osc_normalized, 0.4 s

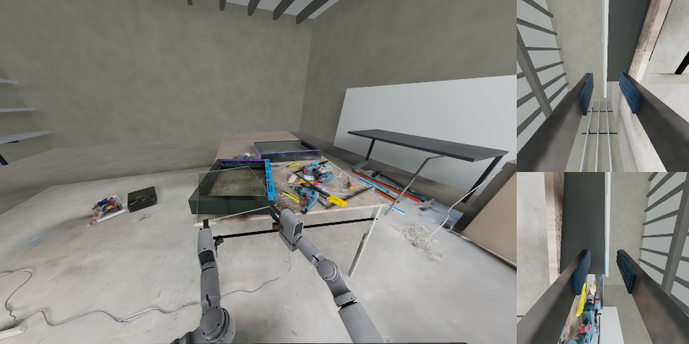R 604 -72 97, 88 47 0, 0 0 100, 35. L 500 217 103, 94 34 0, 0 -1 -100, 35. Base. Camera 49 -1 585, 90 0 -44, 0 -100 0

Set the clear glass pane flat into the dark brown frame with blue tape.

[0.166, 0.087, 0.012, 0.000, 0.005, -0.006, 0.50, 0.179, 0.060, 0.013, 0.004, 0.005, 0.001, 0.51, 0.000, 0.000, 0.000]
